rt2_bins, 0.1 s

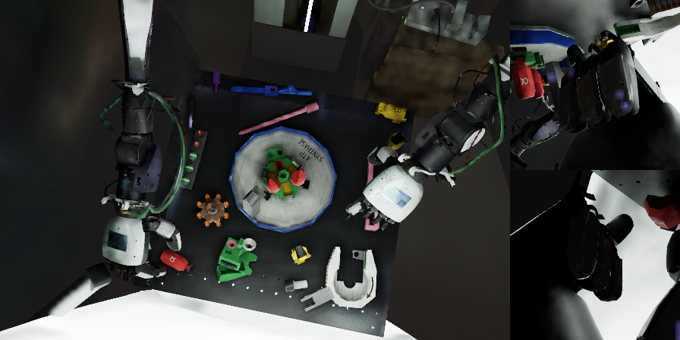R 662 -173 42, 20 74 -64, -97 25 -2, 35, tips 19 102 73, 20 43 78, 16 74 8, 35 72 0, 52 73 -14. L 433 186 61, -24 -70 -67, 97 -21 -13, 90, tips 30 -127 71, 26 -12 75, 21 -72 11, 36 -69 -3, 50 -67 -14. Camera 735 22 1182, -25 -5 -97, -22 98 0

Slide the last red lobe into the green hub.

0 128 130 126 128 128 128 144 128 128 128 128 128 128 128 128 128 128 128 128 128 128 128 128 128 128 128 128 128 0 128 128 128 128 128 128 128 128 128 128 128 128 128 128 128
